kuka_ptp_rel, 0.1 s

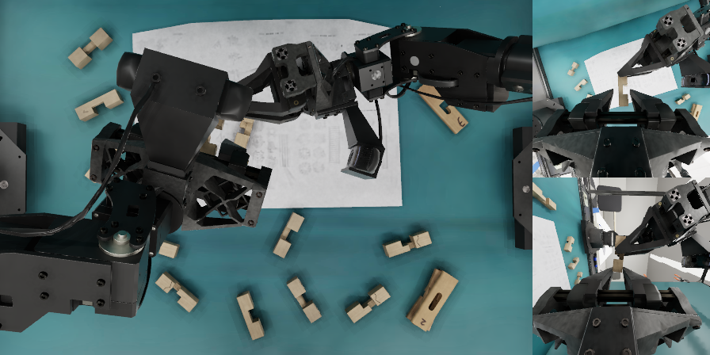R joints -25 15 29 -51 -57 -56, 84 54 231, -28 96 0, 0 1 100, 19. L joints -9 3 3 -150 -82 93, 44 70 243, 48 -12 -87, -27 -96 -1, 35. Camera -4 6 698, 2 0 -100, 1 -100 0

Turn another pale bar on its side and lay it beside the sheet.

R: PTP_REL {A1 -0.02, A2 0.05, A3 0.01, A4 0.06, A5 -0.05, A6 -0.09}
R: GRIP(0.0)
L: PTP_REL {A1 -0.31, A2 -0.14, A3 -0.24, A4 -0.05, A5 -0.27, A6 -0.22}
L: GRIP(35.8)
